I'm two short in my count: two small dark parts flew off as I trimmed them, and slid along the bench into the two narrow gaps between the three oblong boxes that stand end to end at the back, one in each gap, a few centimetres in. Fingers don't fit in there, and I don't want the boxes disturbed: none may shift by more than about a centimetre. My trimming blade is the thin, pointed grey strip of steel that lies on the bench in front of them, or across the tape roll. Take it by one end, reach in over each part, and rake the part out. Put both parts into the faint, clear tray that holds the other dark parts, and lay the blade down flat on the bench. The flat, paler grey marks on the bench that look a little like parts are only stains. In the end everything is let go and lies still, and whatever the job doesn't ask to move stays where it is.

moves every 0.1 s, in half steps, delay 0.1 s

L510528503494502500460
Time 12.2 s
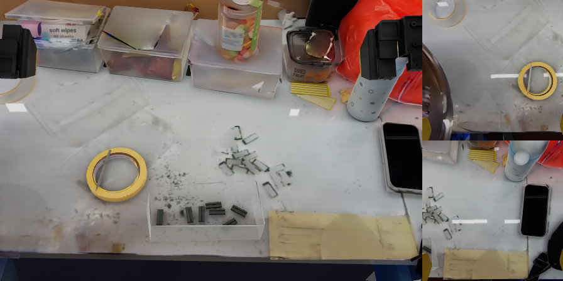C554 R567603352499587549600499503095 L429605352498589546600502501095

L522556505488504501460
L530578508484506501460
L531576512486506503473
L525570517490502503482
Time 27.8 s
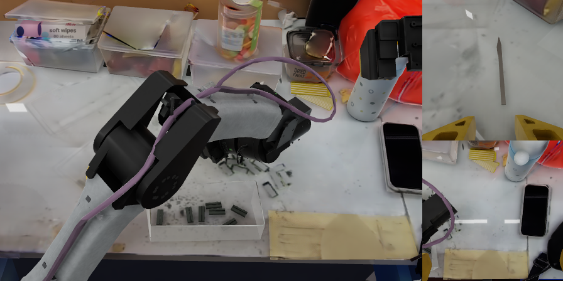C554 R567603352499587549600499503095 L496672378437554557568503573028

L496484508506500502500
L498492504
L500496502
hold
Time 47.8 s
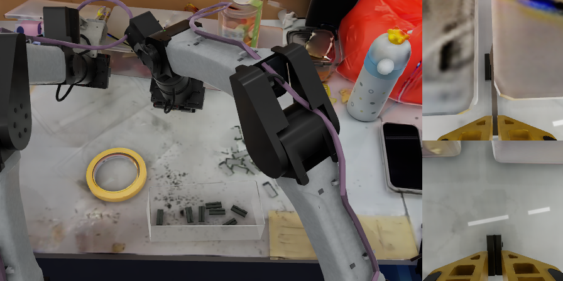C554 R490673393509592537599496485009 L444673416510572569599501485003

R486444497508498504492 L485526407488500499498
R486444499510498507492 L481526399486500499498
R486446501510498507492 L479524397486500499498
R492458504508500504492 L479524395486500501498
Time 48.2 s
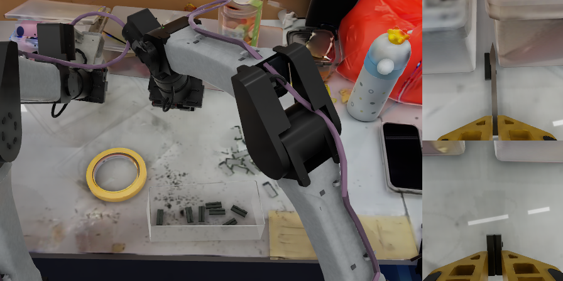C554 R489670393508592538599497486009 L443673407510571569599501485003

R498480504 L483524399488502501498
R502504500 L485524405488502501498
R504514496 L486524417488502499498
R504514498 L488524427488502499498
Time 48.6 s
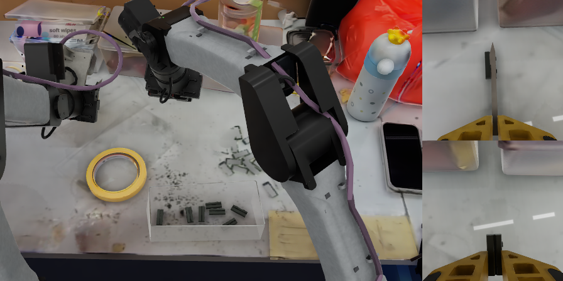C554 R488664393506591542599500486009 L441673395509572569599501486003

R502514498 L491510445488502499498
R502514498 L494498458488502499498
R502514498 L496490466488502499498
R502514498 L496484470490502499498
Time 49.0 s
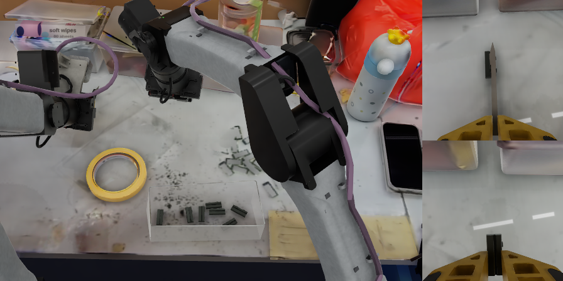C554 R488664393506591541599500486009 L440672390509573568599501486003

R502512498 L495480478494502500498
R502512498 L495476484
R502512498 L495472490
R502512498 L494468494
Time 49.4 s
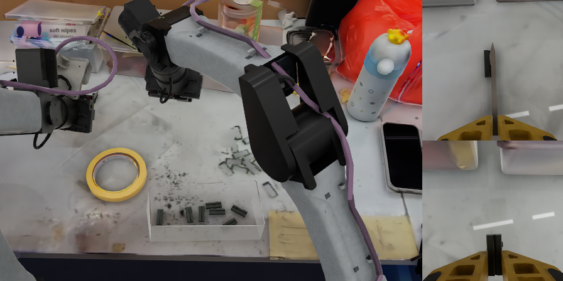C554 R488664393506591541599500486009 L440672388510575565599500486003

R502512498 L494464498
R502512498 L494468500
R502510500 L494472500
R500504500 L494478500
